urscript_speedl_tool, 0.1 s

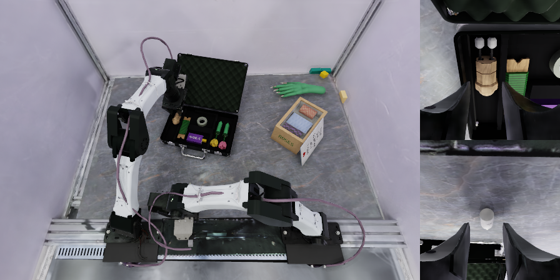R -101 835 240, 0 97 24, -100 0 0, 38. L -170 796 599, 7 95 30, 97 0 -25, 36. Camera 859, -2 87 50, 100 3 0

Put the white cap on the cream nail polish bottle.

speedl(in_tool([0.003, -0.002, 0.007, 0.00, 0.00, 0.00]), a=5) # right
rq_move(150) # right
speedl(in_tool([0.008, 0.000, -0.020, 0.00, 0.00, 0.00]), a=5) # left
rq_move(158) # left
